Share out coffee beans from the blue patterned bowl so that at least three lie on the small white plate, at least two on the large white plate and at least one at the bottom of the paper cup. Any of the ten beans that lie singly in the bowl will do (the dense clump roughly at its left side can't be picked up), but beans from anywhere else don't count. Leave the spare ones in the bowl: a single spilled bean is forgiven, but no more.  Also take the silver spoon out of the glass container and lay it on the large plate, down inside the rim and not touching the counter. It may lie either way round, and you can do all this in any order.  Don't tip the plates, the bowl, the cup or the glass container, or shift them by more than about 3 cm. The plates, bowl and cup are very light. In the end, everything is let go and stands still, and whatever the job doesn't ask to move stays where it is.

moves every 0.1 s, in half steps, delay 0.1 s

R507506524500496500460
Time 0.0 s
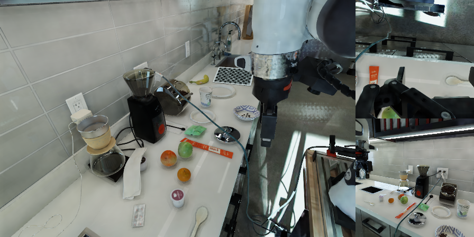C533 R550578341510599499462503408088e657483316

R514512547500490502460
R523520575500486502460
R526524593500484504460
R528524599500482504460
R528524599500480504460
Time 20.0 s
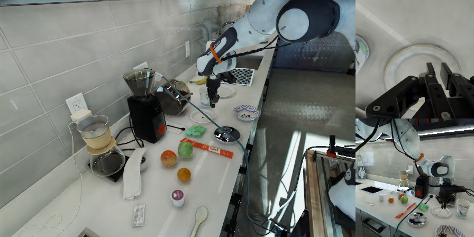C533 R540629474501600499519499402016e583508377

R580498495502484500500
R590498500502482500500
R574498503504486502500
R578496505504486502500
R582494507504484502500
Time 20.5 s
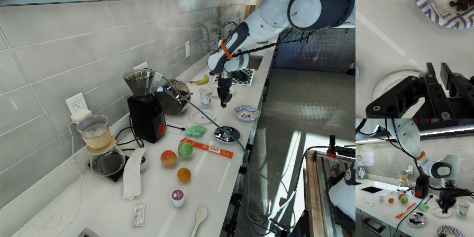C533 R554629472501600497526497403016e589502376

R592494506504482502500
R574494509504486502500
R578494507504486502500
R582494507506484500500
R592494508506482500500
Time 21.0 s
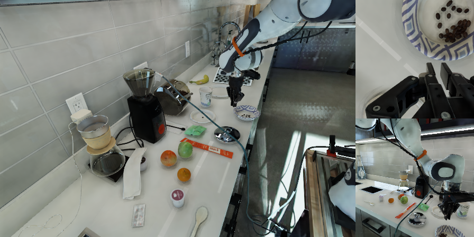C533 R569628471501600497533497406016e595498376

R574494509506486500500
R576504509504486502500
R578516509504484502500
R586526509504482502500
R568522511504486502500
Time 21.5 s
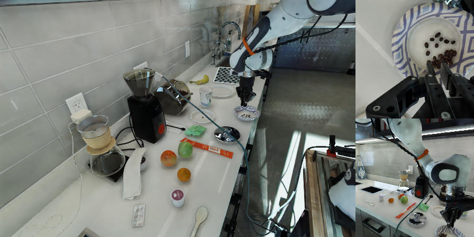C533 R583629471502600497540497408016e599496376

R546532512506490502500
R525538513506492502500
R515544513506494504500
R513546517504496504500
R513544521504496504500
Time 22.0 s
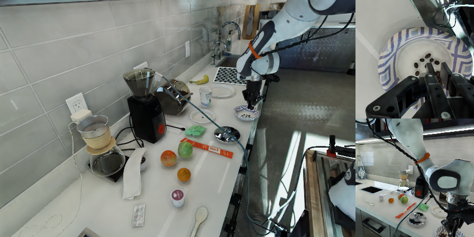C533 R591635469502600498544497410016e602496378

R511534524
R507530524
R503528524
R501528524
R501530524
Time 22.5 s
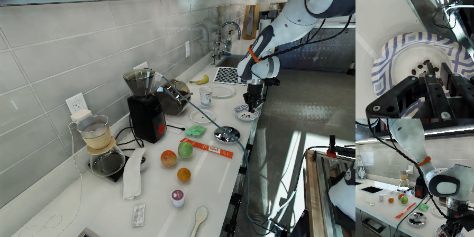C533 R593639469502600498545497411016e601498380

R503532524
R503530526
R503524526
R503518526
R503514528
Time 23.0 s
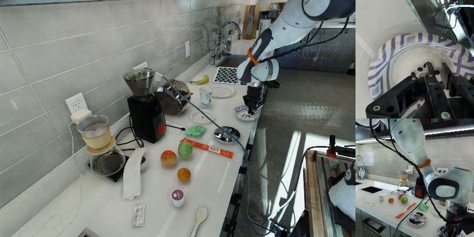C533 R593642469502600498545497411016e601499381

R501512528
R503512524
R501510518
R500506512
R498502506
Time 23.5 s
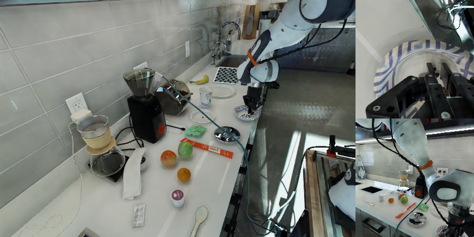C533 R593644472500600499545499411016e601501383

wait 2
R500498496
R500498496
R500498496
R500498496
R500498496
R500498496
R500498496
R500498496
R500502496
R500506496
R500510496
R500514496
R500516498
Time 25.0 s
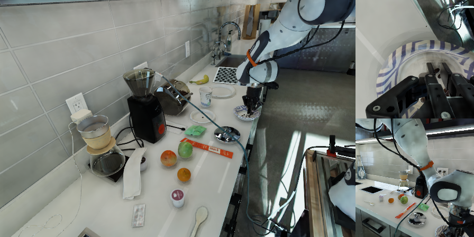C533 R593644472500600500546499411016e600502384

R502516500
R504514502
R504512502
R504508504
R502508504
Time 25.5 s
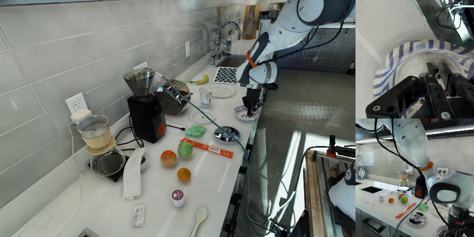C533 R593645472500600499545499411016e600502384

R502506504
R502506504
R502506504
R502506502
hold
hold
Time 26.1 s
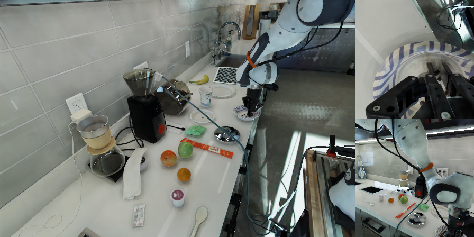C533 R593646472500600500546499411016e600503384

hold
R500502502500500498484
R500500502500500498484
R500500502500500498488
R500500500500500498491
R500492500500500498491
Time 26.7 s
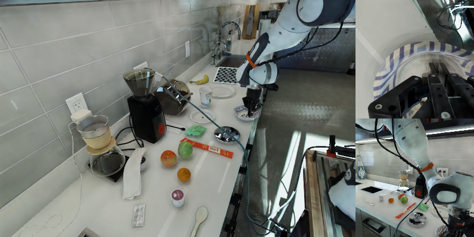C533 R593646472500600500546500411010e600502384

R500486500500500498491
R498462500
R496438500
R476406497500504498491
R458378490498508498491
R435390481496510498491
R421412475494510498491
R417438473494512496491
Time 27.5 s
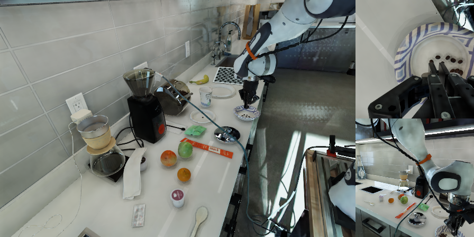C533 R585633474499600502545503411010e601498379

R447462476494510496491
R447478480494510494491
R443486482494510494491
R427490485494512494491
R440492488494510494491
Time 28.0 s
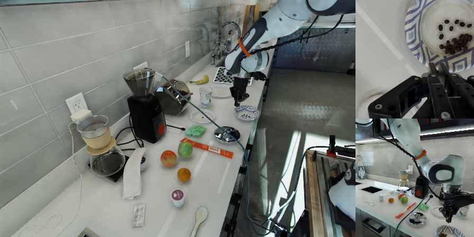C533 R571629472498600502541503409010e597496376

R436496489494510494491
R432498491494510492491
R422498491494510492491
R440498494494508492491
R436498493494510494491
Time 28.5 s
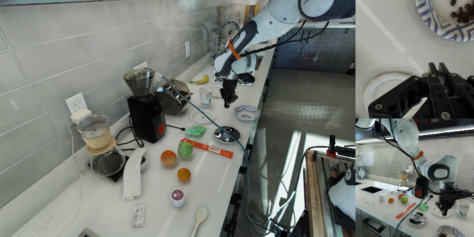C533 R556629470498600502538502408010e592499376

R432498495494510494491
R420498495496512494491
R438496495496510492491
R436506493496510492491
R434514493496510492491
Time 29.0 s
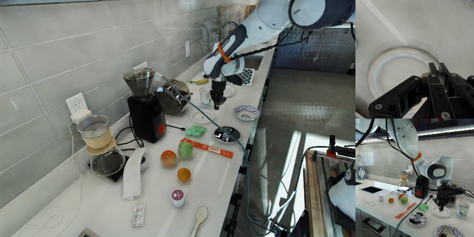C533 R541631469497600501535502406010e587504376

R430520495496510492491
R444516498496510492491
R458522498496508492491
R470526501496508492491
R478526499496508492491
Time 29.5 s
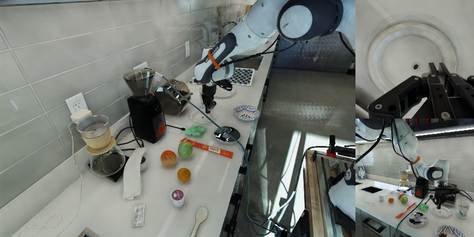C533 R530636468498600501532502405010e582509378

R480522499496506494491
R482518499496506494491
R486506499498506494491
R490504500498506496491
R492504500498506496491
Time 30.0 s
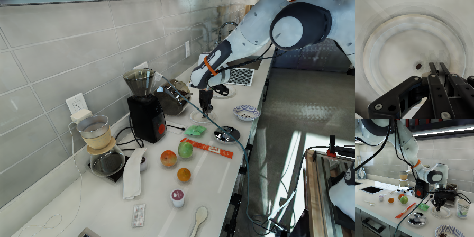C533 R527642468499600500532501405010e579514380

R494506498498506496491
R494508500498506496491
R494508500498506496491
R494502500500506496491
R494496502
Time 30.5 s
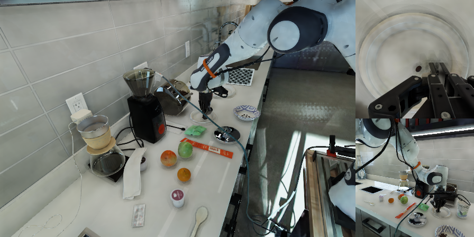C533 R527645468500600500531500405010e578516380

R494492502
R494490502
R494490502
R494490502
R496492500
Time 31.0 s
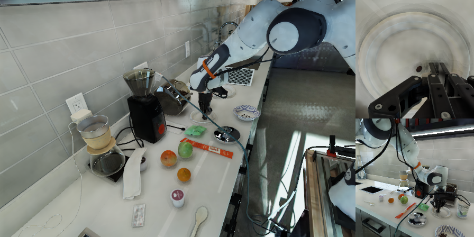C533 R526645468499600500530500405010e578516380

R500494498
R504496498
R506498498
R508498498
R506498500
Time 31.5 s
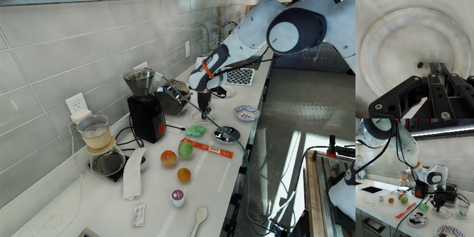C533 R525644468500600500529500404010e578516380

R506498500
hold
hold
hold
hold
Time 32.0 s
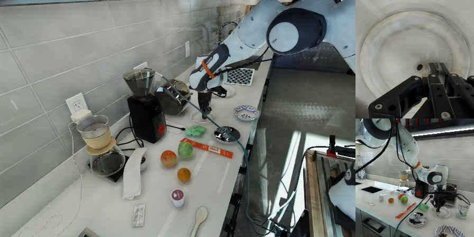C533 R526644468501600500529500404010e578516380

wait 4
R500500500500498500514
R500500500500498502505
R500498500500498502505
hold
R506476500
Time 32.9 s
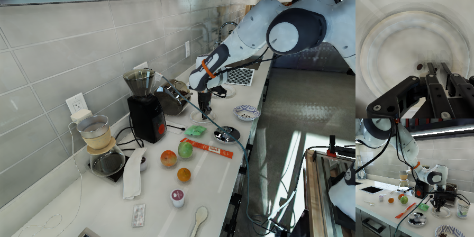C533 R526644468501600500529500404014e578516380

R514454501
R538426502
R562406501
R584416495
R598434490
